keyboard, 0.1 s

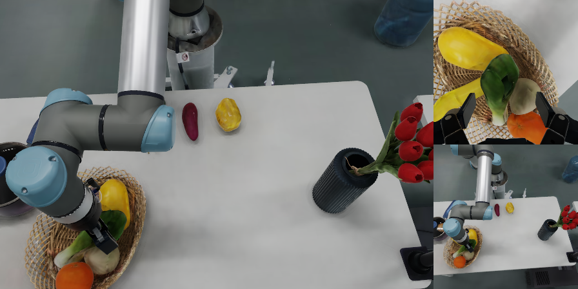R -248 749 192, 1 100 1, 63 0 -77, 87. Camera 858, 1 88 47, 100 -1 0

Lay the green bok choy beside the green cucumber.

> f9
